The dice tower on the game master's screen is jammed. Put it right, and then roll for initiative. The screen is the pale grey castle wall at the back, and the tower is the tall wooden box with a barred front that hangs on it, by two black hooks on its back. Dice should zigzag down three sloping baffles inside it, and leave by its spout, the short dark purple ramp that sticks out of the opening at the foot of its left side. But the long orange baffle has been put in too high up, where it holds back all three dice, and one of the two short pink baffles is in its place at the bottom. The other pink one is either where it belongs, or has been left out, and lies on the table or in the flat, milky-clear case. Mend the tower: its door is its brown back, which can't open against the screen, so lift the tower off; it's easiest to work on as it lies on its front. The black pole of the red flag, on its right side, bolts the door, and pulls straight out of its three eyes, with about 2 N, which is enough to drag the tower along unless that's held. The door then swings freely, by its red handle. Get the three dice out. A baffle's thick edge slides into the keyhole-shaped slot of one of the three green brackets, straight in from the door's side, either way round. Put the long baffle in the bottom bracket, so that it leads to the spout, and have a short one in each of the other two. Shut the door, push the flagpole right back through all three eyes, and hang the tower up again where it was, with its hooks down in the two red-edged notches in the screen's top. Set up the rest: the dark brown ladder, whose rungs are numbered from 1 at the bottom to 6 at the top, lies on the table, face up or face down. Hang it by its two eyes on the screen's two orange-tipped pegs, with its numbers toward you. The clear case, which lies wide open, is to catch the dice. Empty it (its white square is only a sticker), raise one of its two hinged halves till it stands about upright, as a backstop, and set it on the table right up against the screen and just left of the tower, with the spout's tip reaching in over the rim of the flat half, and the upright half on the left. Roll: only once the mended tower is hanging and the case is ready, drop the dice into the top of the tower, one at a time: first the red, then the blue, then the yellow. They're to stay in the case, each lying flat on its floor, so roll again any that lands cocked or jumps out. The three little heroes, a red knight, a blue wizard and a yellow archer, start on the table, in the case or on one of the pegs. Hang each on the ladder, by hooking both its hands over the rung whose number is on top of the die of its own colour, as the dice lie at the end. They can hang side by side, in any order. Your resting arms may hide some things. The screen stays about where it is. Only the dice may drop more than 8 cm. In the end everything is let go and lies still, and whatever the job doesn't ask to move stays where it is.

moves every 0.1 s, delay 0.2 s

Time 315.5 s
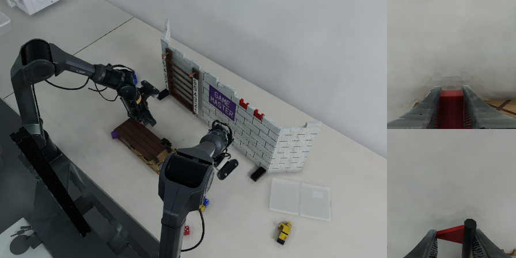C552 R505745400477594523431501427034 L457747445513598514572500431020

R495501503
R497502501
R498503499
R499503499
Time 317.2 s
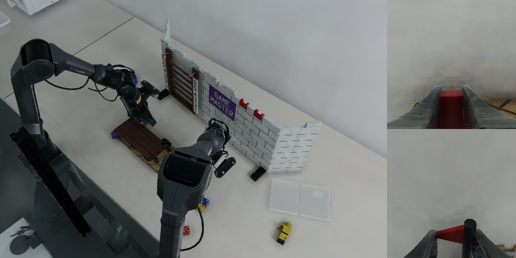C552 R502745401477595523431500427034 L457747445513598514572500431020

R495498508
R494498508
R494498508
R495498508
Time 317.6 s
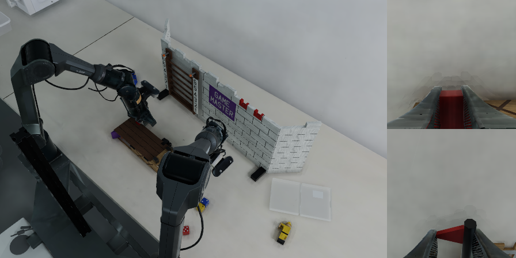C552 R501745403476595522432500427034 L457747445513598514572500431020

R496499506
R497499504
R499499503
R499499503
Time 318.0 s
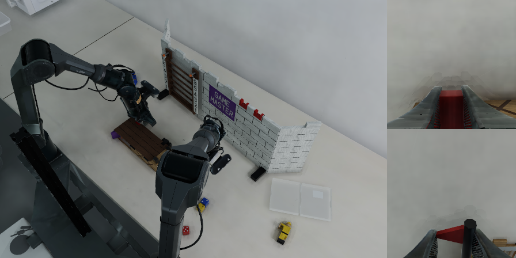C552 R500745404477595523431501427034 L457747445513598514572500431020

R499499503
R499499503
R499499502
hold
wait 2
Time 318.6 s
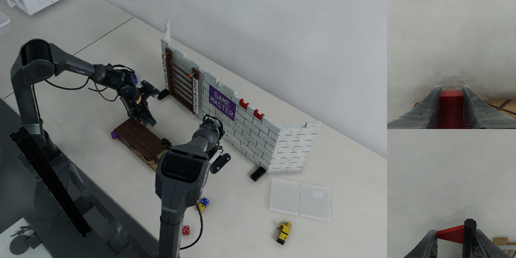C552 R499745404477595523432501427034 L457747445513598514572500431020

R496500505
R491499509
R487499512
R486499513
R487499512
R488499511
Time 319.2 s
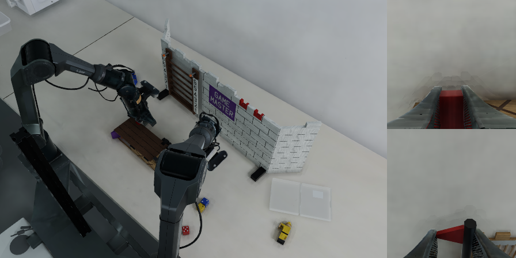C552 R496745408477595523432501427034 L457747445513598514573500431020

R493499507
R496499503
hold
hold
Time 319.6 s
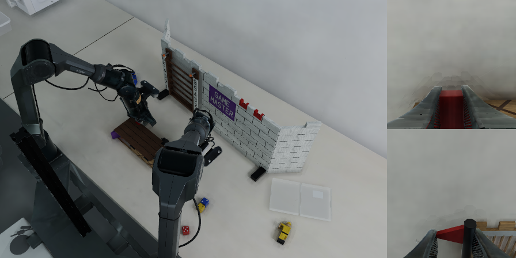C552 R493745411478595523432502427034 L457747445513598514573500431020

hold
R499499501500500501521 L501500500500501501514
R499500500500500501521 L501500500500501500510
R499499500500500501518 L501499501500500500505
hold
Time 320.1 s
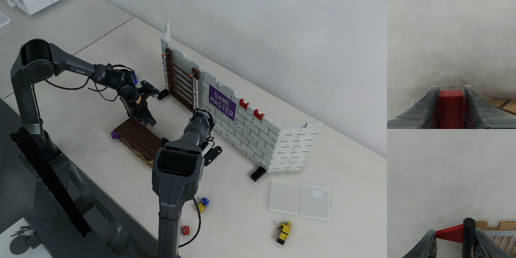C552 R493745411478595523432502427052 L457747445512598513573500431030

hold
hold
hold
R506486495 L501486500
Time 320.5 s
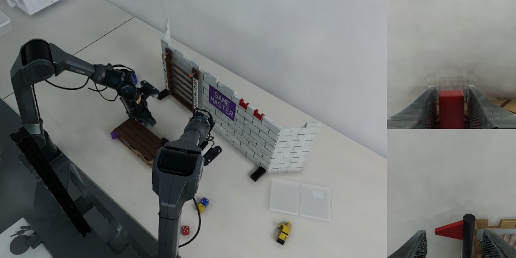C552 R493745411477595523432501427054 L457747445512598513573500431030

R511473490 L501472500
R522462478500500500540 L501468494500513501540
R532457470500500499540 L502470487500525502540
R536465465500500499532 L502482482500535503540
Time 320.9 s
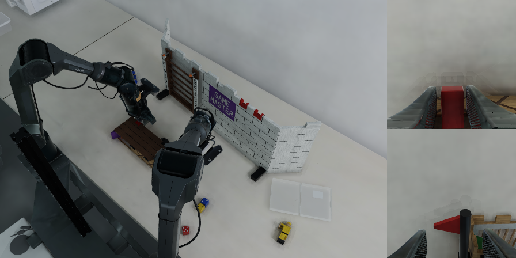C552 R495739409476594524431500427068 L457741445511599513571501430043

R534476463498499499512 L502490479500539504536
R525487467498498499500 L503495478500541504524
R518491473497498499500 L503495479500541504509
R510495482 L503495479500542504500
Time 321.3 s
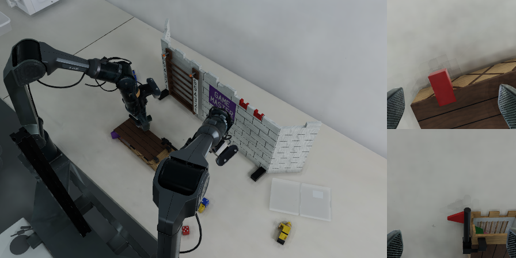C552 R506729401477594525430502429099 L457738439510599508537504407098

R505498488 L503496479500542504500
R502500491 L503497478500542504500
R502500493 L502498478500541504500
R502500493 L501499479500540504500
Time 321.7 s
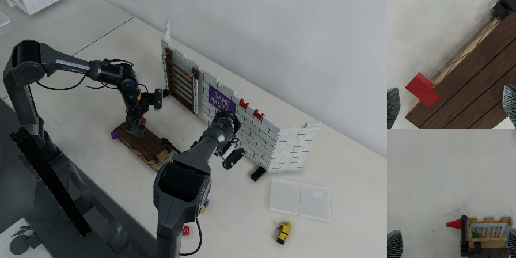C552 R508728398477594524430501428099 L458737433507600504491505400098

R502500493 L501499480500540505500
R501500494 L501499482499535504500
R501500496 L501500483499531504500
R500500498 L501500487499523503500
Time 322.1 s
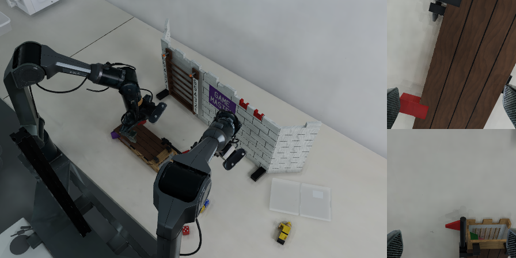C552 R508728397477594523431501428099 L458736427503600502450503414098

L501500489500518502500
L501500493500510501500
L500500495500505501500
L500500498
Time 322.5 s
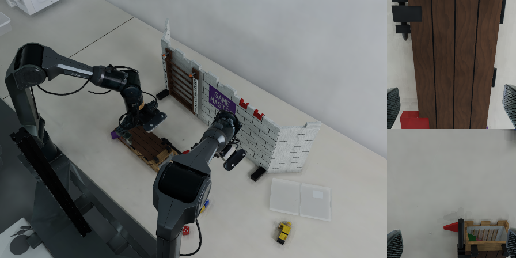C552 R508727396477595523431501427099 L458736424501600501432501427098

hold
hold
hold
L501507497
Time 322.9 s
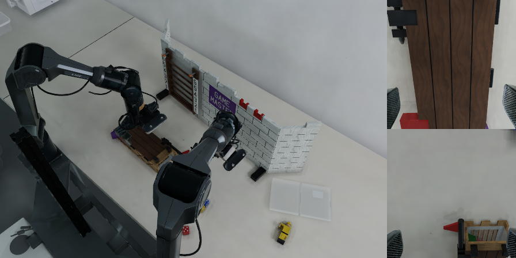C552 R508727396477595523431501427099 L458736424500600501431501427098

L501513496
L502515497
L501515498
L501510499
L500506499
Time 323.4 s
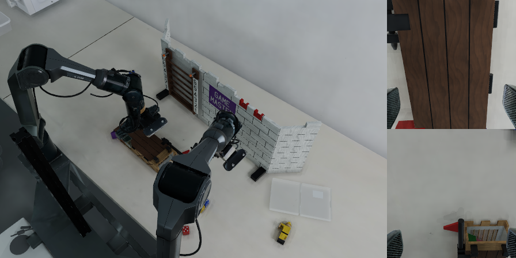C552 R508727396477595523431501427099 L458739423499600501430500428098

L500504499
L500503500
L500503500
L500503500
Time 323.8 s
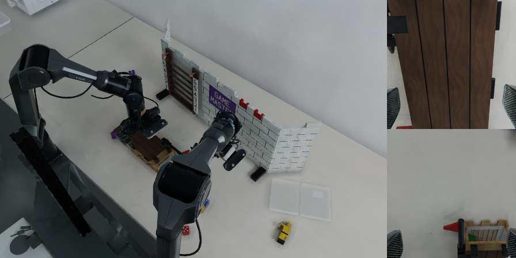C552 R508727396477595523431501427099 L458740422499600501430500429098

L500502500
hold
hold
hold
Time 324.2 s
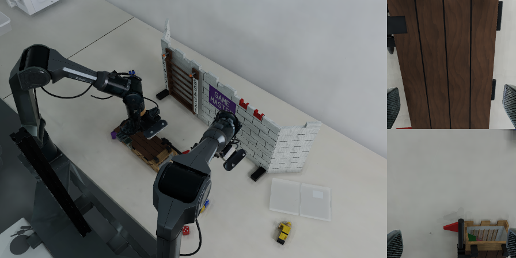C552 R508727396477595523431501427099 L458741422500600501430500428098

L500502500
L499504500
L499505500
L500506500
L501507500
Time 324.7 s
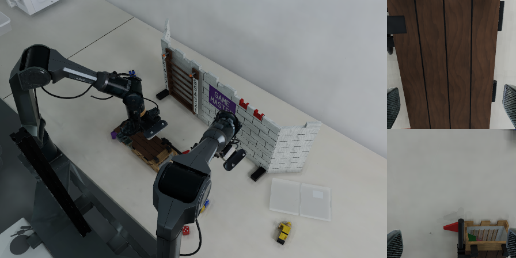C552 R508727396477595523431501427099 L458742422500600501430500428098

L500508500
L500512500
L500516500
L500516500
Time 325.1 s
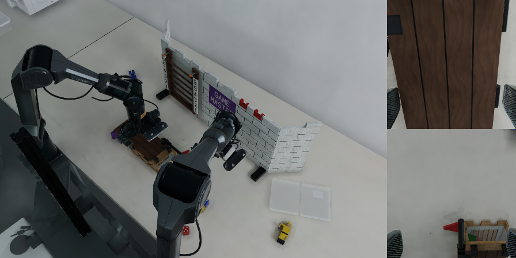C552 R508727396477595523431501427099 L458745422500600501430500428098

L501515499
L501509499
L501504499
hold
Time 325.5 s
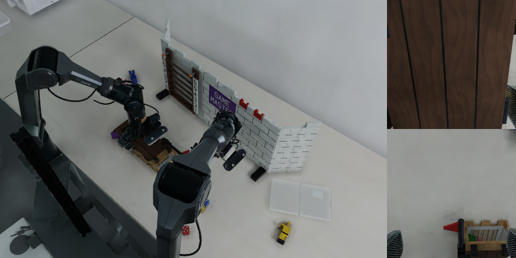C552 R508727396477595523431501427099 L458750422499600501430500428098

hold
L500500500499499500460
L500500500499499500460
L500500500499499500460
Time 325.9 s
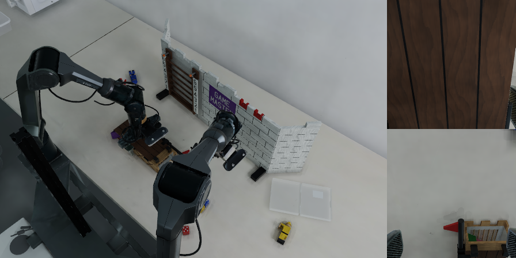C552 R508727396477595523431501427099 L458750422500600501430501428087

L500500500499499500460
L500500499499500500460
hold
hold
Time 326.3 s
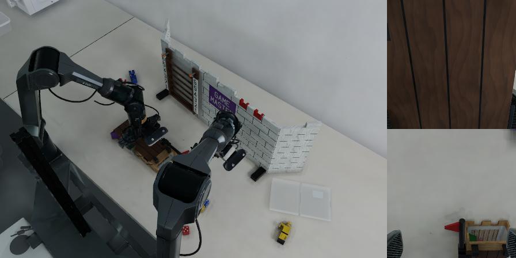C552 R508727396477595523431501427099 L458750422500600501430500428087

hold
hold
hold
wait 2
R513503498503495491500 L500486501
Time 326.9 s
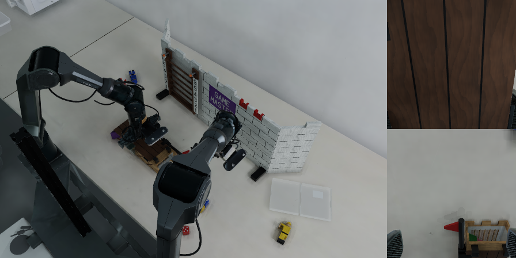C552 R508727396477595523431501427099 L458750422500600500430500428087

R526506495506490482500 L500472502501499499490
R541506494508482471500 L503458513506503485490
R552504495510476464500 L509446525511507470490
R553499497510472460500 L512442533518511458490
R551494498510470459500 L513442537523513453490
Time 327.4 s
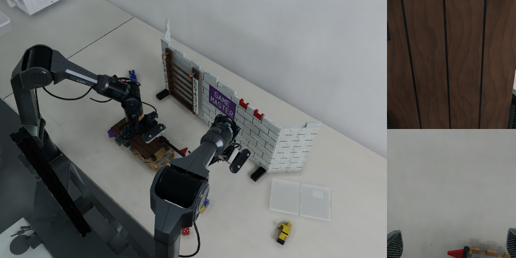C552 R517730393495596526447519418099 L457742423509600501431507428087

R544489501509468460500 L520439536527513452490
R539484503507467460500 L528435535529513452490
R531480505506466461500 L544432523526517451490
R525478507506465461500 L556430510521521450490
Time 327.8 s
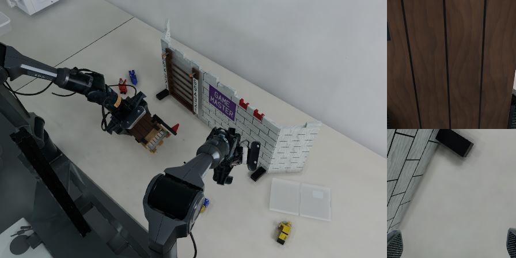C552 R531729391523590538490541409099 L459728434552583519436553444087

R515476509505463462500 L562435487512528454490
R507475511505462463500 L562440470505532458490
R499474511504463463500 L544461446494538471490
R495473511505463463500 L527475432487540481490
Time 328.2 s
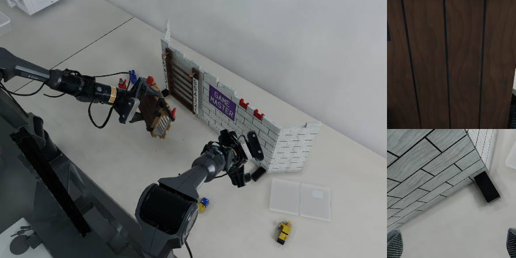C552 R537723392537575554542538418099 L475715435586549513457584468087

R489472510505464462500 L509485434483537491490
R485472509505465461500 L498492440484532497490
R480471507505466460500 L494491456487524499490
R477471505506467459500 L494490467490518499490
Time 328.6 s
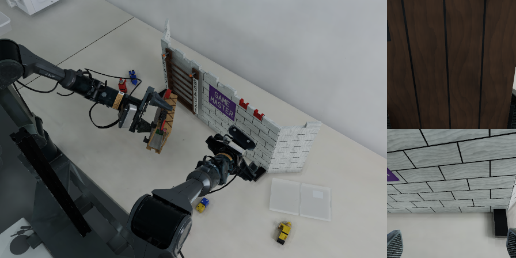C552 R534717393537558572582516445099 L480715416588539473454583470087

R469472503507467460500 L497487481493512498490
R461473502508466461500 L500485489496507496490
R451476499509465463500 L502483494498504495490
R444478496510464464500 L503483495499503495490
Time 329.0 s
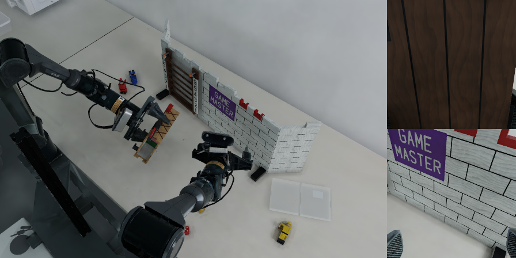C552 R525710394528541587596480479099 L477716409582540459447579470087

R436481490512464465500 L503483496499503495490
R431483485513463466500 L504483496499503495490
R431486480514465470500 L503485496499503495490
R433487477514467474500 L502489497499502496490
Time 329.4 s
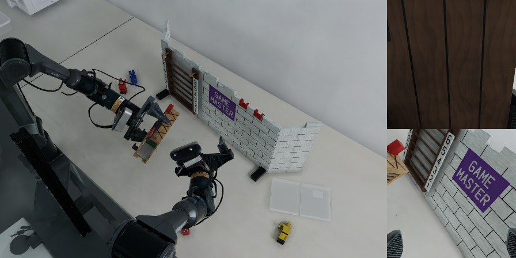C552 R506705390502526597582445513099 L478715409582539458447579470087

R442490478513472480500 L500493498
R451491480512476484500 L500497500
R463492484510482489500
R472493486508486492500
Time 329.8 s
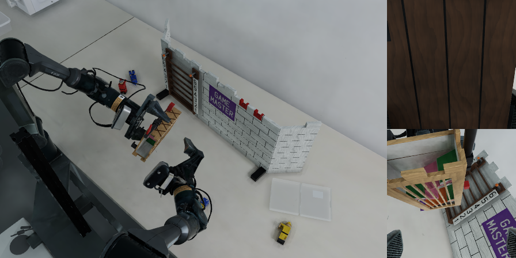C552 R486703383475517595558424529099 L478712408583535456449581470087

R483494491506492496500
R491494496504496499500
R496494499503498500500
R498494500
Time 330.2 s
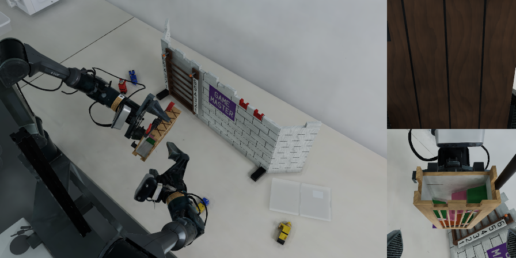C552 R480703380466515593549419531099 L478712408583535456449581470087

R498495500
R498495500
R499496500
R500497501
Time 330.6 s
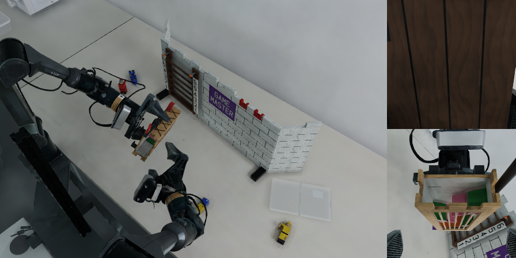C552 R479702379465513593549418531099 L478712408583535456449581470087

hold
hold
hold
R497501508
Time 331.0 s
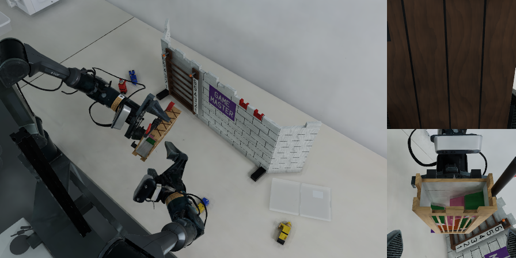C552 R479701379464512593549418530099 L478712408583535456449581470087

R494501515500500501500
R493501518500501502500
R497503518499503501500
R500503512498503501500
R502503508
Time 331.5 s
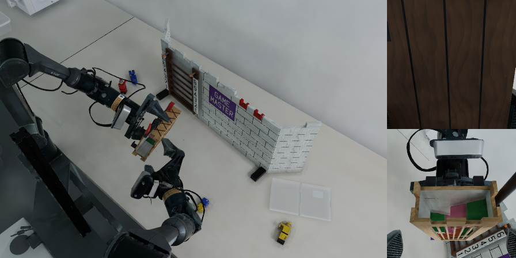C552 R476701383463511592550419529099 L478712408583535456449581470087

R502502504
R502502503
R502502503
R501502503
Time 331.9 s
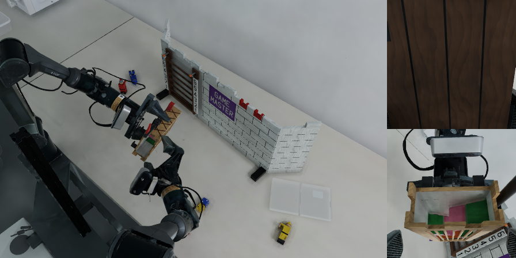C552 R476702385464511593551419529099 L478712408583535456449581470087

R501502502
hold
hold
hold
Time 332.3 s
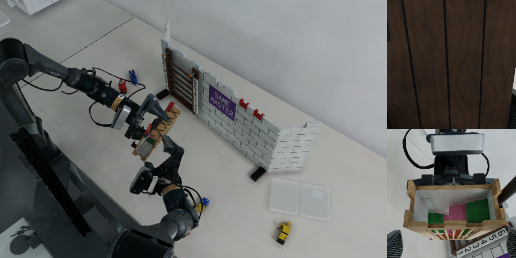C552 R477702385465512593551419530099 L478712408583535456449581470087

hold
R499500502
R498500503
R498500505
R499500505
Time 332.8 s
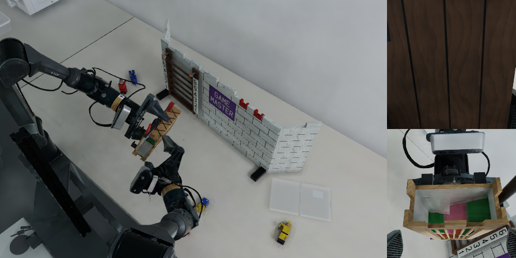C552 R477702386465512593551420530099 L478712408583535456449581470087

R498500507
R497500508
R496501512
R495501516
